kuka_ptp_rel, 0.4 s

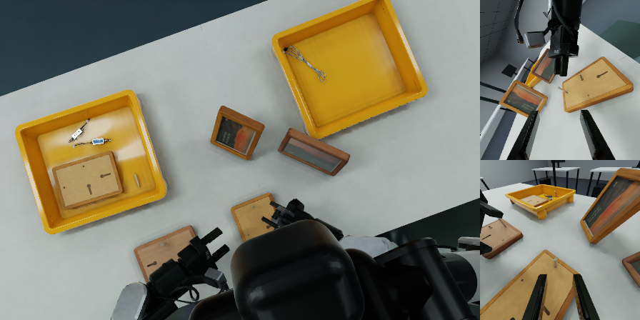R joints 0 -44 58 -119 61 26 -16, 157 -42 81, 63 57 -53, 64 -77 -8, 31. L joints 10 50 -26 -108 -47 -38 84, 134 97 111, 27 -91 -30, -73 1 -68, 56. Camera 253 -4 1294, 5 -1 -100, -34 -94 -1

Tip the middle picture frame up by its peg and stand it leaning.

R: PTP_REL {A1 -0.80, A2 1.98, A3 -0.41, A4 2.84, A5 2.01, A6 -1.88, A7 1.43}
R: GRIP(32.0)
L: PTP_REL {A1 1.93, A2 -1.32, A3 1.91, A4 1.74, A5 2.12, A6 -2.91, A7 7.45}
L: GRIP(55.6)
